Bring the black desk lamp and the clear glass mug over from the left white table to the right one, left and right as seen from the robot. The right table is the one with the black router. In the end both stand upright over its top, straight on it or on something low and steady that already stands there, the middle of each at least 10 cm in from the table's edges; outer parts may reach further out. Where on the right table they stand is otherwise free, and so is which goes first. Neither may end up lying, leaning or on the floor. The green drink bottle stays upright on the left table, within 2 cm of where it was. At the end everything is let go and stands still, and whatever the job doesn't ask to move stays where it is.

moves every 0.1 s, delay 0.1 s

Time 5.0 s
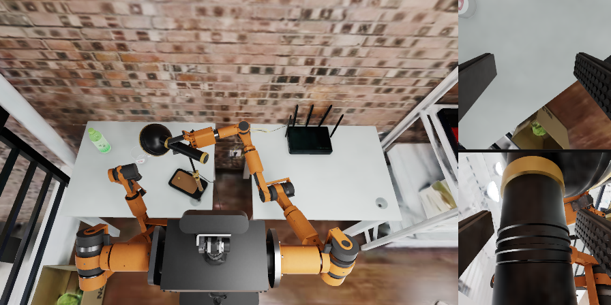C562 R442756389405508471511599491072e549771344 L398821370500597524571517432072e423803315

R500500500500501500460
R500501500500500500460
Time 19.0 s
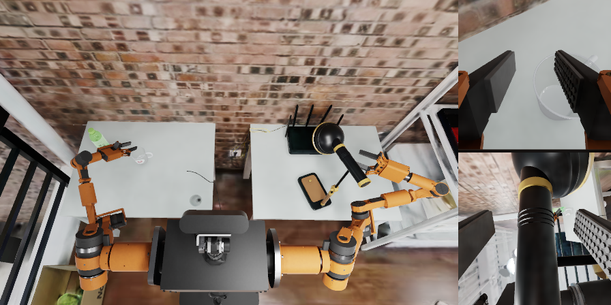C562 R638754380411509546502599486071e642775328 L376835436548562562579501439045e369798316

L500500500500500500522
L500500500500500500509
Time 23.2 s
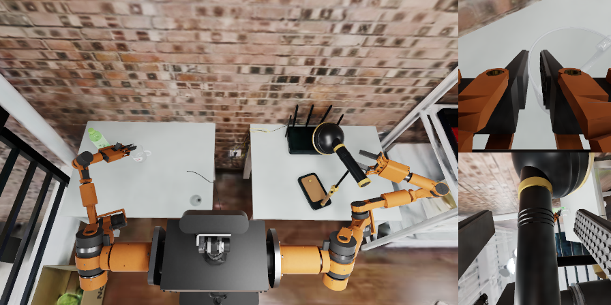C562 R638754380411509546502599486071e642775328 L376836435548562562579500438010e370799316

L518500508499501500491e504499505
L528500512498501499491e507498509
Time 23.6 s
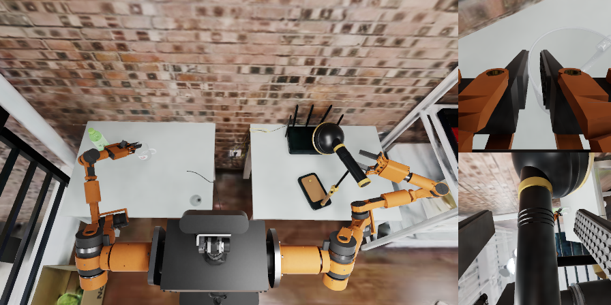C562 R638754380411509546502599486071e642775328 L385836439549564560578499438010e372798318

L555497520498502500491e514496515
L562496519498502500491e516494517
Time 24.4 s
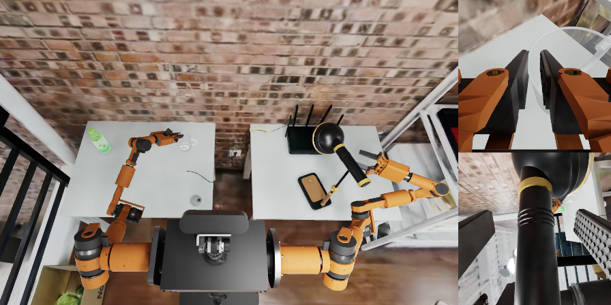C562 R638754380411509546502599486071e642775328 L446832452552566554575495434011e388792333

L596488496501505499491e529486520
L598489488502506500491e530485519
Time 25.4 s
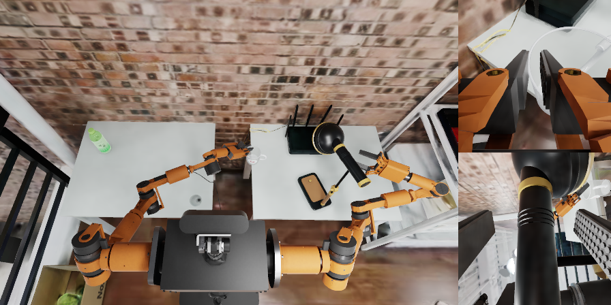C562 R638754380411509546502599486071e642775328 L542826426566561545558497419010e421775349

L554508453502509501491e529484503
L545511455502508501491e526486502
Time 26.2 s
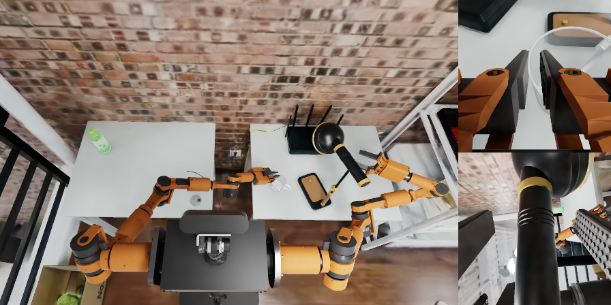C562 R638754380411509546502599486071e642775328 L574836392572562531539501408010e440765349

L507507487501503501491e507496499
L504504493e504498499
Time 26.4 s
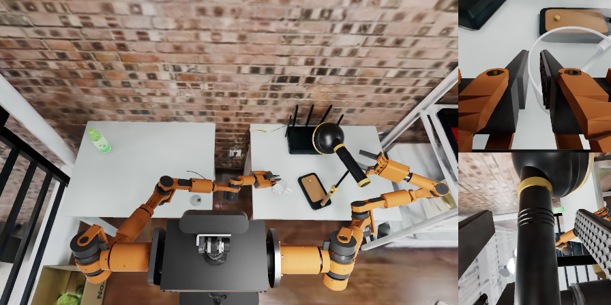C562 R638754380411509546502599486071e642775328 L575838388572562530537501407010e442764349

L502501497e501499500
hold
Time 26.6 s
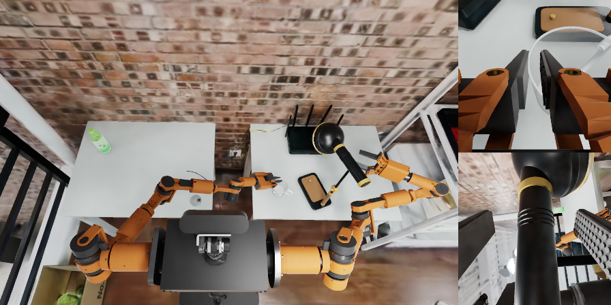C562 R638754380411509546502599486071e642775328 L576839387572562529537501407010e443763349

hold
hold
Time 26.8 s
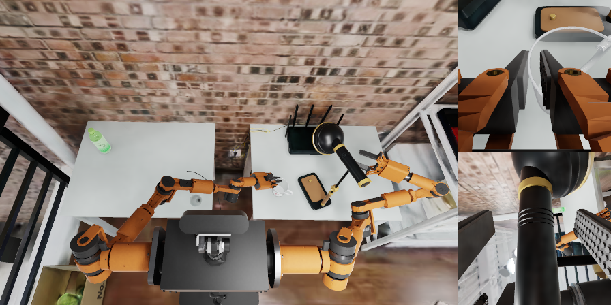C562 R638754380411509546502599486071e642775328 L576839387572562530537501407010e443763349

hold
L500505500e501502498
L500515500e503508493
L500517500e504510492
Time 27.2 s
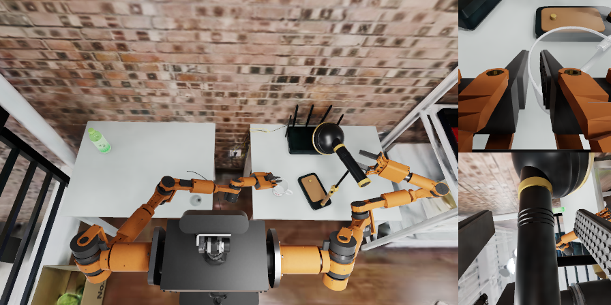C562 R638754380411509546502599486071e642775328 L576840388572562530537502407010e444764348

L500509498e502506495
L500502499
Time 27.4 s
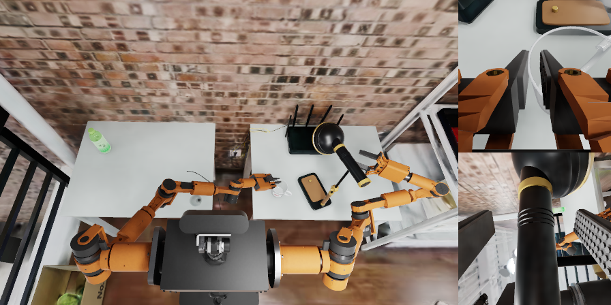C562 R638754380411509546502599486071e642775328 L576844387572562530537501407011e444766346

hold
hold
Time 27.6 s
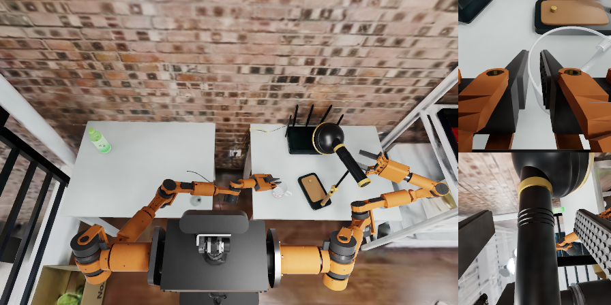C562 R638754380411509546502599486071e642775328 L576844387572562530537501407011e444766346

hold
L500500500500501500539
L500500500500501500539
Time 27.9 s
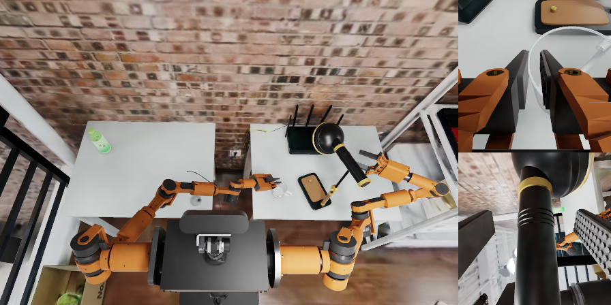C562 R638754380411509546502599486071e642775328 L576844387573562529536501407013e444766346

L500500500500500500533
L500501500500500500514
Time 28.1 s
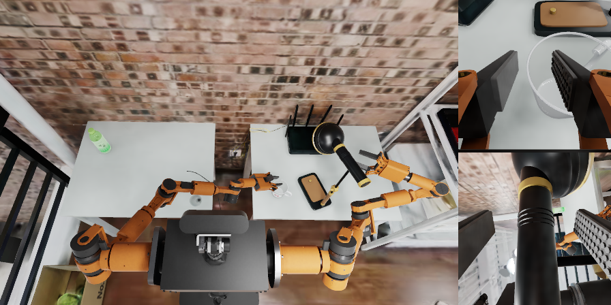C562 R638754380411509546502599486071e642775328 L576843387573562529536501407039e444765347

hold
hold
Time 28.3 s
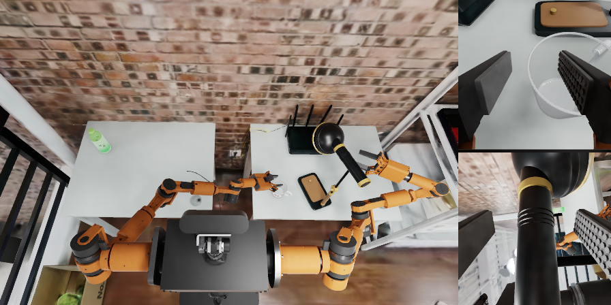C562 R638755380411509546502599486071e642775328 L576843387573562529536501407046e444765347

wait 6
L497497498e496500503
L490489494499500501500e485498509
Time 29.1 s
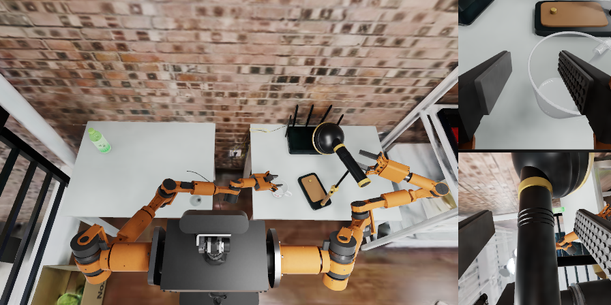C562 R638755380411509546502599486071e642775328 L576843387573562529536501407046e444765347

L483479491e475495515
L478469494e468493518
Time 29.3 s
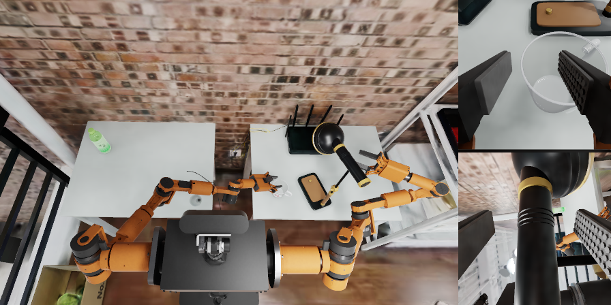C562 R638755380411509546502599486071e642775328 L574840384573563528535500406046e440765349

L481466494501500499500e471493515
L486476499e480495510
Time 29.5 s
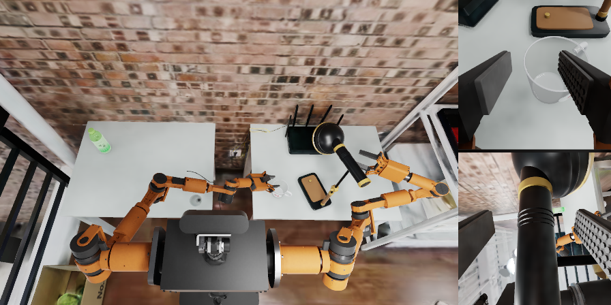C562 R638755380411509546502599486071e642775328 L570833383573563528536500407046e434764352

L494490501e492498504
L498498501
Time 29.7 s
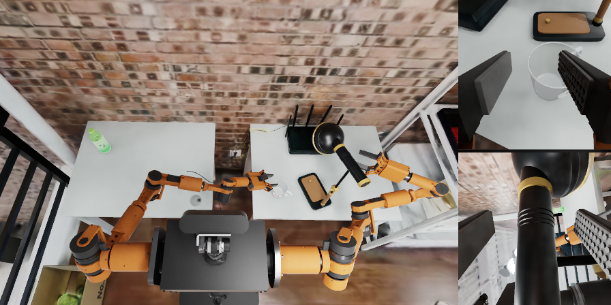C562 R638755380411509546502599486071e642775328 L567829383573562529536501407046e430763354

hold
hold
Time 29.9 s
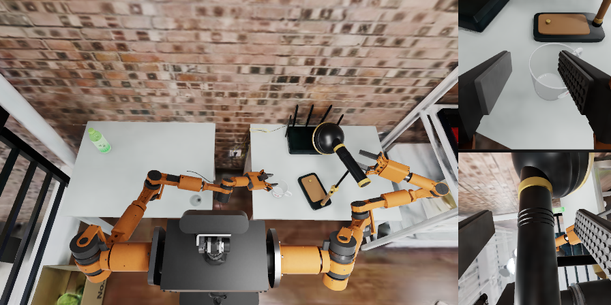C562 R638755380411509546502599486071e642775328 L567829383573562529536501407046e430763354

hold
hold
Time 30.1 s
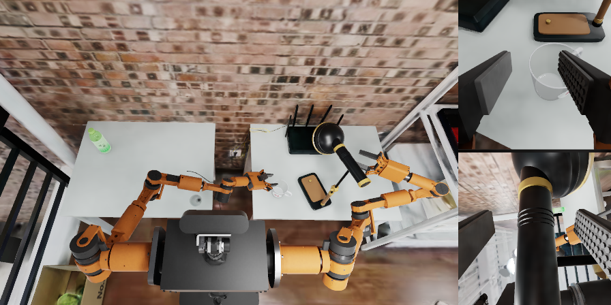C562 R638755380411509546502599486071e642775328 L567829383573562529536501407046e430763354

hold
hold
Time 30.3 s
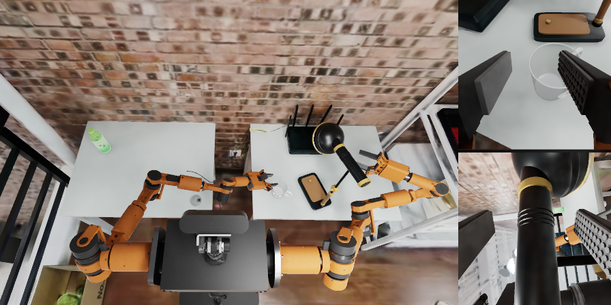C562 R638755380411509546502599486071e642775328 L567829383573562529536501407046e430763354

hold
hold
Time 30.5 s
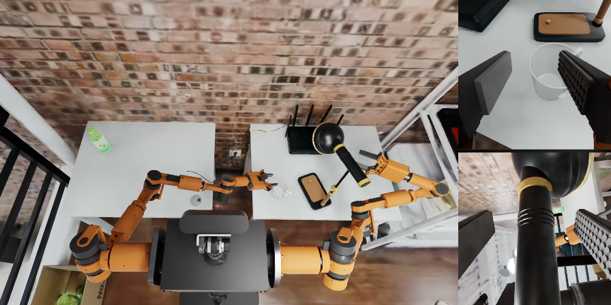C562 R638755380411509546502599486071e642775328 L567829383573562529536501407046e430763354

hold
hold
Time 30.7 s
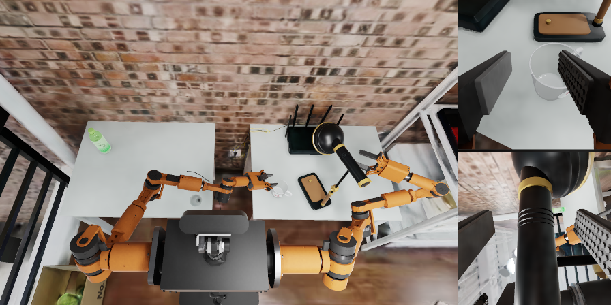C562 R638755380411509546502599486071e642775328 L567829383573562529536501407046e430763354

hold
hold
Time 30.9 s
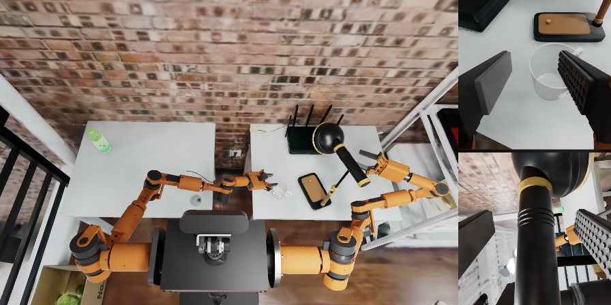C562 R638755380411509546502599486071e642775328 L567829383573562529536501407046e430763354

done
